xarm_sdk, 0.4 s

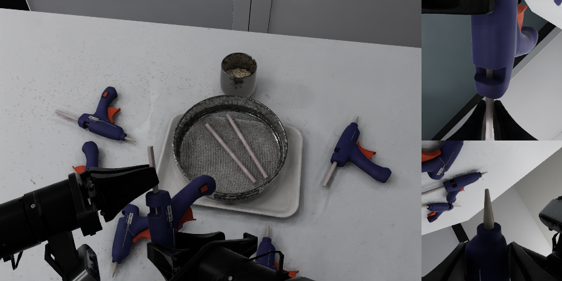R 200 43 184, 39 82 -43, -68 57 47, 30. L 254 76 254, 55 -83 0, 62 42 -66, 5. Camera 4 -47 718, 56 10 -82, 17 -98 0
right.set_servo_cartesian([199.9, 43.3, 184.5, 132.5, 50.6, -170.0])
right.set_gripper_position(246)
left.set_servo_cartesian([253.6, 75.6, 254.1, -90.2, 48.7, -146.5])
left.set_gripper_position(44)

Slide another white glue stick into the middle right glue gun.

right.set_servo_cartesian([199.3, 42.9, 183.3, 132.9, 50.6, -169.6])
right.set_gripper_position(0)
left.set_servo_cartesian([249.6, 75.3, 250.0, -90.6, 49.0, -146.8])
left.set_gripper_position(0)
